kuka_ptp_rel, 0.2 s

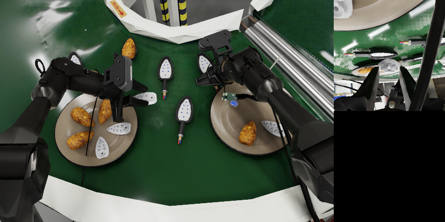R joints 29 130 -111 -5 47 8, 514 -53 55, 46 18 -87, -36 93 0, 30. L joints 0 116 -87 -51 66 111, 429 144 90, 14 -72 -67, 99 9 12, 32. Camera -12 -6 856, 46 10 -88, 4 -99 -10

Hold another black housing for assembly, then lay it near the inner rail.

R: PTP_REL {A1 -0.08, A2 0.00, A3 -0.19, A4 0.10, A5 0.20, A6 -0.13}
R: GRIP(29.5)
L: PTP_REL {A1 -0.12, A2 -0.10, A3 0.19, A4 -0.05, A5 -0.14, A6 0.01}
L: GRIP(21.0)
